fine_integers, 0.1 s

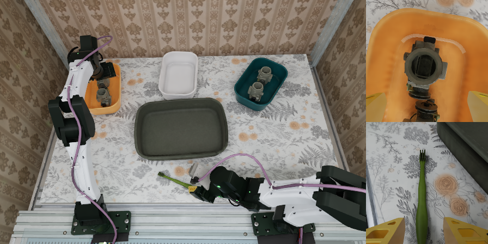R 122 -14 60, 32 74 -59, 92 -40 0, 35. L 573 378 104, 46 16 -87, 32 -95 -1, 79. Camera -154 -19 956, 50 4 -86, 1 -100 -5
12193,-1388,5960,-20338,-13230,-10322,3461,57343,37762,10359,-29173,-4669,-7497,7949

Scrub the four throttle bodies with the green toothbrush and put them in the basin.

12219,-1073,5573,-20607,-13386,-9990,3424,57683,38039,9704,-29434,-3842,-7584,7888
